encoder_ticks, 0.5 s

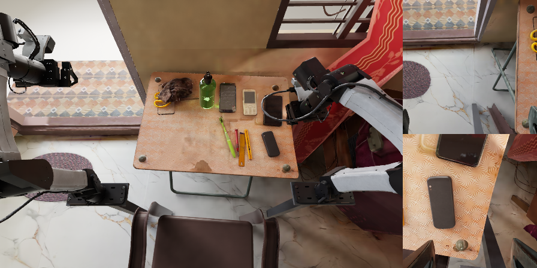R joints 28 77 68 -75 2 18, 215 -294 166, 12 2 -99, 17 -99 0, 61. L joints 13 78 99 -85 6 12, 274 444 313, 45 -1 -89, -1 -100 0, 98. Camera -151 22 843, 42 1 -91, 0 -100 -1
2366,2923,2823,1198,2073,2254,61,2194,2930,3170,1082,2118,2181,98

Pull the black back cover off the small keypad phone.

2464,3011,2756,1279,2054,2344,60,2194,2930,3170,1082,2118,2181,98
